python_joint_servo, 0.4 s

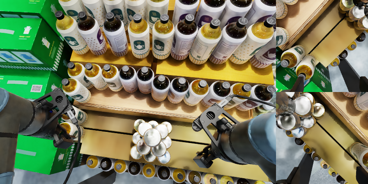R joints -50 -70 -134 -67 91 -6, 319 -209 414, 0 0 -100, 71 -70 0, 88. L joints -75 -65 -136 -68 92 60, 312 259 421, 0 0 -100, -70 -71 0, 87. Camera 288 -30 950, 31 12 -94, 14 -99 -8
right.servo_j([-0.872, -1.224, -2.346, -1.173, 1.582, -0.098])
right.gripper.move(0.088)
left.servo_j([-1.304, -1.143, -2.375, -1.192, 1.601, 1.047])
left.gripper.move(0.087)

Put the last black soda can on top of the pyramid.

right.servo_j([-1.160, -1.151, -2.363, -1.232, 1.571, -0.385])
left.gripper.move(0.088)
